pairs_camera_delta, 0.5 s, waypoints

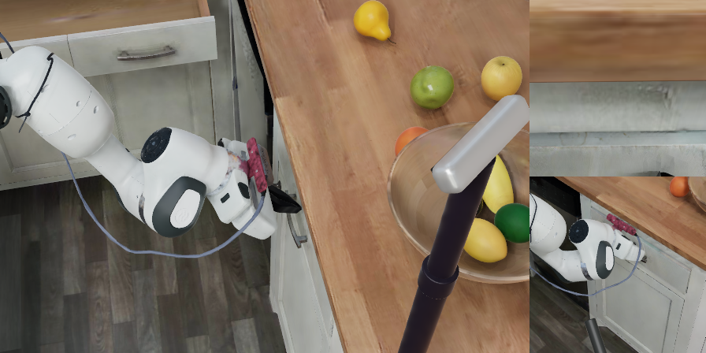R 58 61 1543, 72 32 61, 19 76 -63, 0. Camera 1107, 0 -64 -77

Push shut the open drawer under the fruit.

position x=-4 y=-4 z=-6 rotation rx=+0.1 ry=+0.4 rz=-0.4 grip=+40
